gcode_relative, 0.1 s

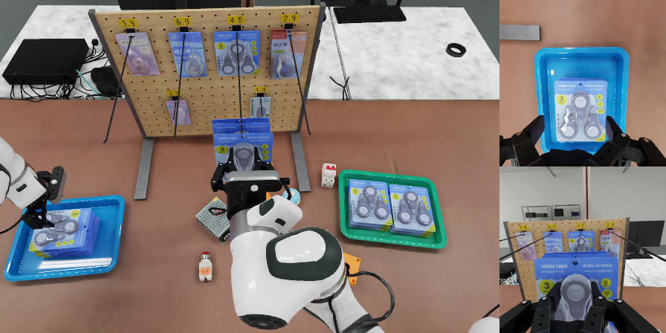R 403 11 439, 98 5 -17, 5 -100 -1, 47. L 384 545 186, 0 0 -100, -100 -8 0, 89. Camera -4 -2 1010, 55 0 -84, 0 -100 0

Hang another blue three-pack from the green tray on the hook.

T1 G91 G1 X0.0 Y0.0 Z0.0 A0.0 B0.0 C0.0 S7.0
T2 G91 G1 X0.0 Y0.0 Z0.0 A0.0 B0.0 C0.0 S88.8
